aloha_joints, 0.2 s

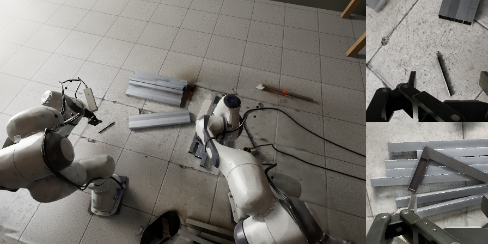R joints -11 -47 49 -161 44 128 110, 309 -182 207, 14 8 -99, 94 -33 11, 88. L joints 17 -25 5 -165 -35 147 -66, 369 485 168, 31 -25 -92, -87 -46 -17, 88. Camera -194 -45 1180, 48 3 -88, 7 -100 0
[0.305, -0.431, 0.093, -2.879, -0.608, 2.562, -1.149, 0.99, -0.194, -0.826, 0.852, -2.818, 0.767, 2.236, 1.920, 1.00]

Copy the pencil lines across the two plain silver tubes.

[0.205, -0.281, 0.217, -2.855, -0.911, 2.618, -1.020, 0.99, -0.246, -0.751, 1.009, -2.823, 0.942, 2.347, 2.101, 1.00]
